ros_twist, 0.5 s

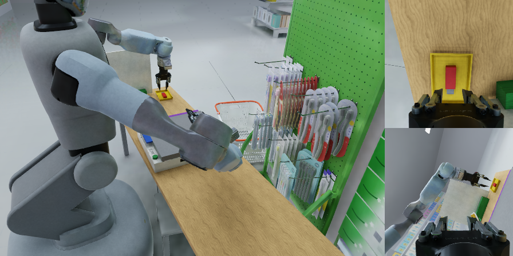R 410 13 640, -5 100 8, 33 9 -94, 37. L 515 593 485, 2 26 -97, -99 13 1, 38. Camera -36 -909 1229, 38 75 -54, 89 -45 0

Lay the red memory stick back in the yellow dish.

right_twist: {linear: {x: 0.000, y: 0.000, z: 0.000}, angular: {x: 0.00, y: 0.00, z: 0.00}}
right_gripper: {position: 0.038}
left_twist: {linear: {x: -0.023, y: -0.062, z: 0.110}, angular: {x: 0.00, y: 0.00, z: 0.00}}
left_gripper: {position: 0.038}
